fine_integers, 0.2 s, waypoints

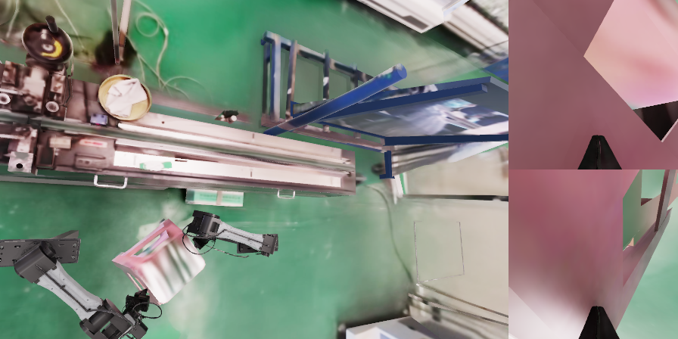R -42 -214 -352, -55 17 -82, 45 -76 -46, 0. L -247 29 -346, 38 -49 -79, 15 87 -47, 0. Camera 122 209 1100, 18 -46 -87, 1 -88 47
-4195,-21368,-35223,-25681,-8418,6926,0,-24701,2879,-34554,661,26355,-7052,0

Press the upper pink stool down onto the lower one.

-3997,-20219,-34907,-25435,-8458,6754,0,-23861,4335,-36353,749,26347,-6659,0
